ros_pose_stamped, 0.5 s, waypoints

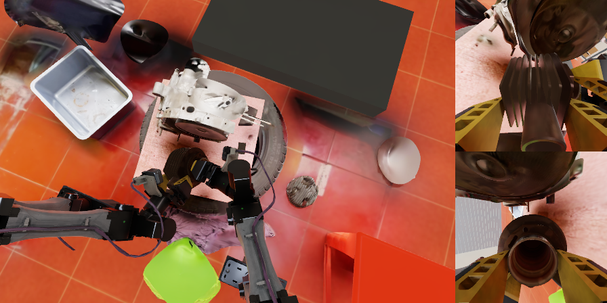R 274 -29 110, 21 83 -52, 10 -54 -83, 62. L 213 37 98, 89 -8 -45, 19 -83 53, 76. Camera 212 -136 834, 19 7 -98, 37 -93 0
right_pose: {position: {x: 0.2736, y: -0.0289, z: 0.1101}, orientation: {x: -0.871, y: 0.004, z: -0.117, w: 0.478}}
right_gripper: {position: 0.0619}
left_pose: {position: {x: 0.2127, y: 0.0369, z: 0.0977}, orientation: {x: 0.820, y: 0.225, z: 0.492, w: 0.187}}
left_gripper: {position: 0.0758}

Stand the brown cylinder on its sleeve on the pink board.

right_pose: {position: {x: 0.2647, y: -0.0368, z: 0.0902}, orientation: {x: -0.885, y: 0.019, z: -0.089, w: 0.457}}
right_gripper: {position: 0.0930}
left_pose: {position: {x: 0.2142, y: 0.0329, z: 0.1027}, orientation: {x: 0.813, y: 0.237, z: 0.492, w: 0.201}}
left_gripper: {position: 0.0344}
